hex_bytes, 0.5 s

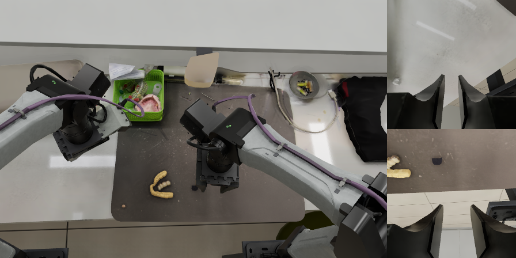R 120 756 164, 0 100 -1, 100 0 -5, 39. L -206 768 239, 0 100 -1, 51 -1 -86, 19. Camera 853, 9 92 37, 100 -10 0

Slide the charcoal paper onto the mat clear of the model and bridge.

done
